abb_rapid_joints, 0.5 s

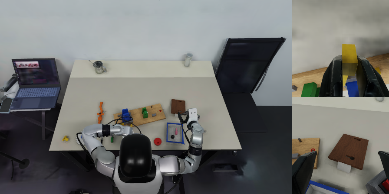R joints -18 -41 -33 -20 29 67 29, 338 -279 170, 90 18 -39, 20 -98 0, 78. L joints -76 51 -79 -27 31 -11 -80, 232 59 59, 26 2 -96, 9 100 4, 15. Camera -180 -18 1068, 57 -2 -82, 0 -100 2
T_ROB_R: MoveAbsJ [-17.6,-40.9,-33.4,-20.2,29.2,66.8,28.6], vmax, fine, tool0;
T_ROB_R: g_MoveTo 78.3;
T_ROB_L: MoveAbsJ [-76.3,50.6,-78.6,-26.6,30.6,-10.9,-80.2], vmax, fine, tool0;
T_ROB_L: g_MoveTo 15.0;

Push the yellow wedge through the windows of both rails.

T_ROB_R: g_MoveTo 79.6;
T_ROB_L: MoveAbsJ [-74.2,54.8,-84.0,-35.6,31.8,10.1,-80.6], vmax, fine, tool0;
T_ROB_L: g_MoveTo 0.0;
